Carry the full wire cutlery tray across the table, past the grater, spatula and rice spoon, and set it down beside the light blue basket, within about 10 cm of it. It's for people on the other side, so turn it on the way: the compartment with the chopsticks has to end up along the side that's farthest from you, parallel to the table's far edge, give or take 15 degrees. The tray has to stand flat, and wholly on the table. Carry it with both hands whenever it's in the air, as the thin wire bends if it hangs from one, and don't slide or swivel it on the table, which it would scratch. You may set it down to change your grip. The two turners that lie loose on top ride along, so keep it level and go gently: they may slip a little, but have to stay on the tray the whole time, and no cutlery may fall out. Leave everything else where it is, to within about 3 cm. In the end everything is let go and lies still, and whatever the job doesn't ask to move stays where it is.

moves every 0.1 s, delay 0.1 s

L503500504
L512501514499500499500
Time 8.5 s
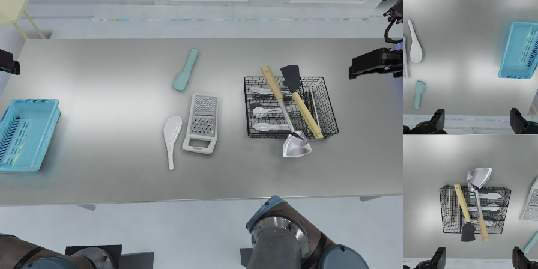C564 R586589328499589546400500498088 L404584325499586550400500497087

L526504530497501498500
L545507550495501498500
L567513569494502497500
L591522585492502496500
L577520570494502497500
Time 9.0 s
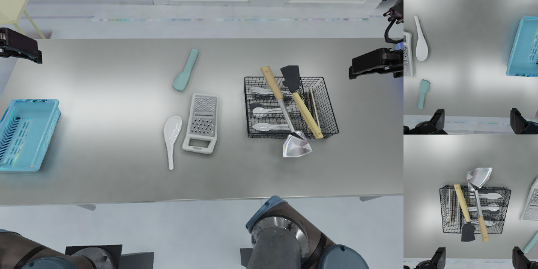C564 R586589328499589546400500498088 L414586335501588547400502497087

L595530576492502497500
L615542580491502498500
L596536564493502498500
L620551568492502499500
L591541548494501499500
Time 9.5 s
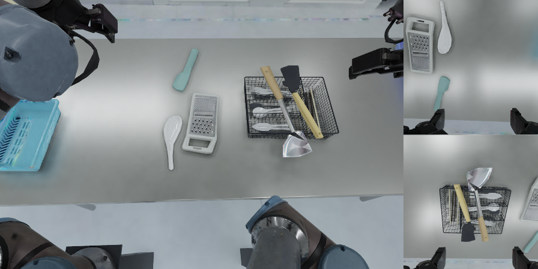C564 R586589328499589546400500498088 L443595358504592539400504499087

L616558551493502499500
L589546536494501500500
L616565538493501500500
L590552527494501500500
L616572526493501501500
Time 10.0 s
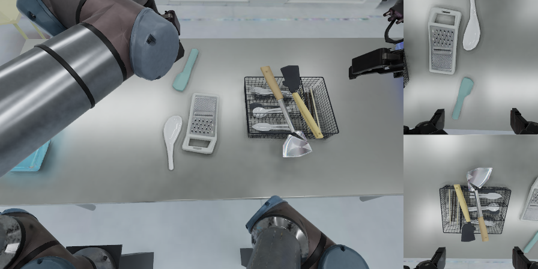C564 R586589328499589546400500498088 L473610371505594533400505500087

L590557518495501501500
L612577514494501501500
L586560509496501501500
L604579504495501502500
L580561501496501501500
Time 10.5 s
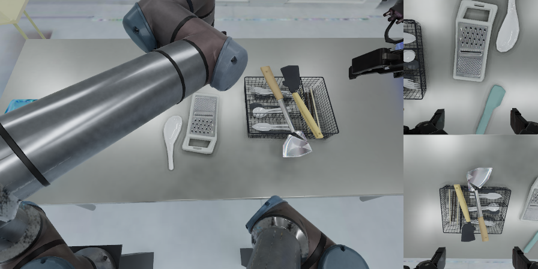C564 R586589328499589546400500498088 L503630377504596527400504501087

L593577495495501502500
L598586488495501502500
L579570489496501502500
L578573484496501502500
L568566484497500502500
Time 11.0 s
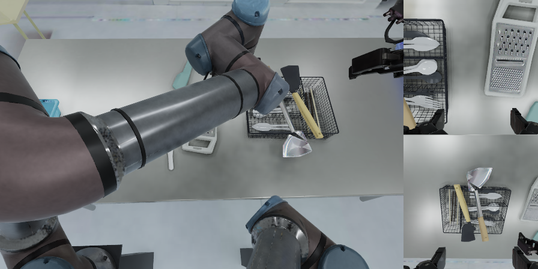C564 R586589328499589546400500498088 L530652375502597522400502502087

L555554485498500502500
L539538489
L524523493
L513512497
L506506498
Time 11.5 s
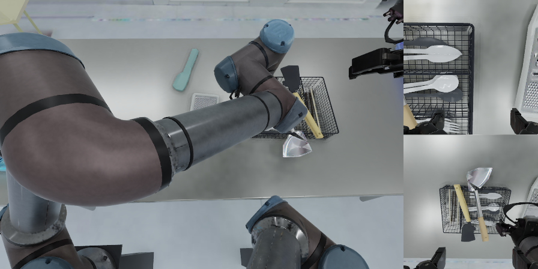C564 R586589328499589546400500498088 L544667371500598520400500502087

L503503499
L502501500
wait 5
R504503504
R515511513497500500500
R530525528494501501500
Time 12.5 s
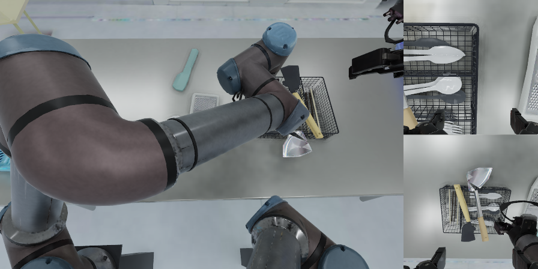C564 R587589328499589546400500498088 L546668371500598520400500502087

R547545545490501501500
R562566562487502501500
R571589574484502501500
R557576560487502501500
R557593563486502500500
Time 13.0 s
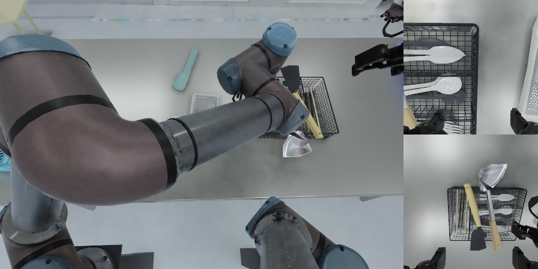C564 R601603341499593537400498500088 L546668371500598520400500502087

R554609563485501500500
R541590549488501500500
R540606550487501499500
R534614545486501499500
R526591535489501499500
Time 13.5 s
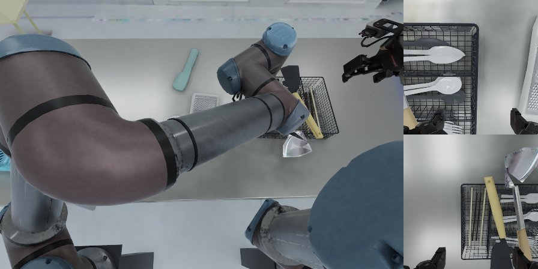C564 R616632358498597523400498502088 L546668371500598520400500502087

R522595531489500499500
R517586525490500499500
R512572519492500499500
R508552513495500499500
R505532508497500499500
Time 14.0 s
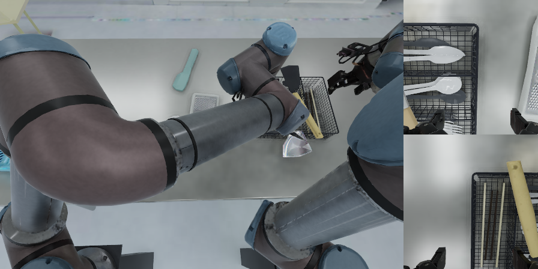C564 R623660367499599512400499502088 L546668371500598520400500502087

R502517504
R501508502
R500504501
R500502501
hold
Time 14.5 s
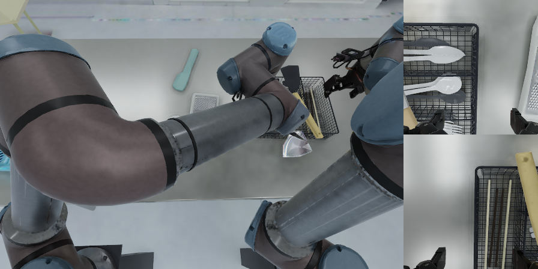C564 R623665368500599510400500502088 L546668371500598520400500502087

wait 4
R501504502 L500505502
R502508503 L501509504
R502513504 L501514504
R502516503 L501519504
R501519502500500500492 L501520503499501500492
R500520501500500500492 L501522502499501500492
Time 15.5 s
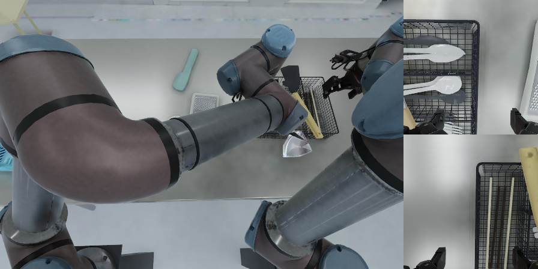C564 R624668369500599510400500502088 L546670372500598520400500502087

R500521500500500500484 L501523501499501500484
R500521500500500500484 L501523500500500500484
R500522499500500500483 L500523500500500500484
R499522499500500500485 L500523500500500500485
R499521499500500500482 L500522500500500500483
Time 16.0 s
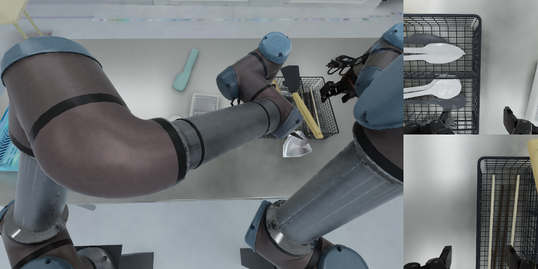C564 R624674370500599510400500502073 L546676372501598520400500503072

R499520499500500500484 L500521500500500500485
R499517499499500500482 L500518500500500500483
R500514499499500500484 L500516499500500500484
R500510499499500500482 L500512499500500500484
R500507499500500500484 L500509499500500500484
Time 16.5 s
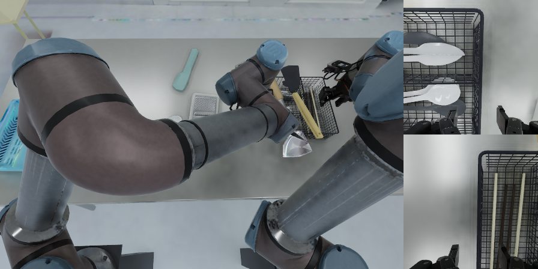C564 R624680370500600510400500502053 L546681372501598520400500502052

R500504499500500500460 L500506499500500501460
R499503499500500500460 L500504500500500501460
R499502499500500500460 L500503500499500501460
R499501499500500500460 L500503499499500500460
R499501499500500501472 L501502500500500500474
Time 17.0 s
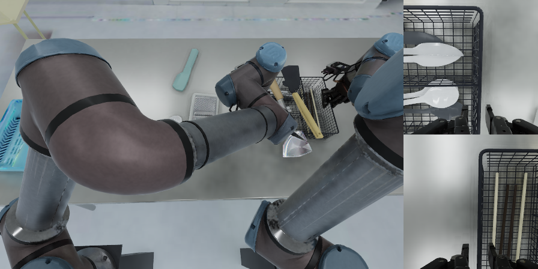C564 R624681370501600510400500502021 L546683372500598520400500502018

R500501500500500501487 L501501500500500500490
R499501500500500501494 L501501500500500500495
R499501500500500501494 L501501500500500500495
R499501499500500500494 L501501500500500500495
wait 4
R499500499
